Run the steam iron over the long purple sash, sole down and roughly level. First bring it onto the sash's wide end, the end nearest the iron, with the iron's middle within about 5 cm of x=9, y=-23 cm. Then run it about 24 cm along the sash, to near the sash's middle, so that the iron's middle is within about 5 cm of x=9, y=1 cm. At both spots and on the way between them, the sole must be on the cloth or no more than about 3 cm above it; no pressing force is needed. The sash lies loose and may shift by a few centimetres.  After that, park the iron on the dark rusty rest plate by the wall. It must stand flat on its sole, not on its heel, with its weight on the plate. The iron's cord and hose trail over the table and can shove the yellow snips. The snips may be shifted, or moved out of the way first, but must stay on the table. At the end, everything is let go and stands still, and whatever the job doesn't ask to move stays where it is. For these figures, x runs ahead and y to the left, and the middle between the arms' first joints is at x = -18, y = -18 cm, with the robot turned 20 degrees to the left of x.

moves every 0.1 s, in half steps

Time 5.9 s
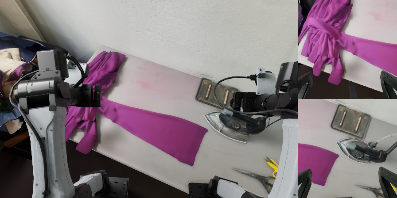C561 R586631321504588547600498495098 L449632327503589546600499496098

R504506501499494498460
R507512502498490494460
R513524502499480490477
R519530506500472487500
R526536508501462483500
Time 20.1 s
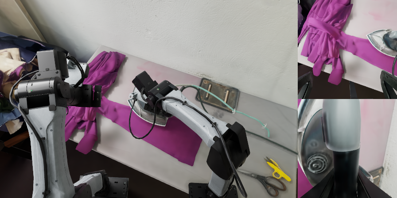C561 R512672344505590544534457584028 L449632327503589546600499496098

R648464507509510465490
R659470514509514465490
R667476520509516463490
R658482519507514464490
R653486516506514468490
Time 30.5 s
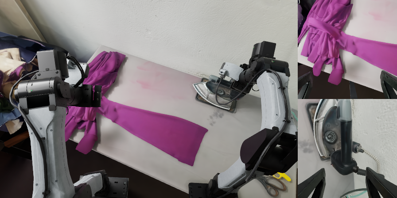C561 R599657359512590541543458580060 L449632327503589546600499496098

R502506499
hold
hold
hold
hold
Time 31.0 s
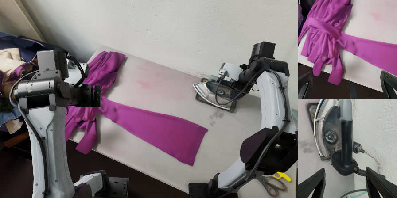C561 R599658359512591541543458580060 L449632327503589546600499496098

hold
hold
hold
hold
hold
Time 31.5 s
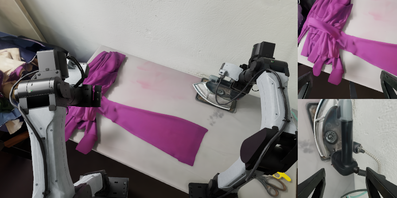C561 R599658359512591541543458580060 L449632327503589546600499496098

done
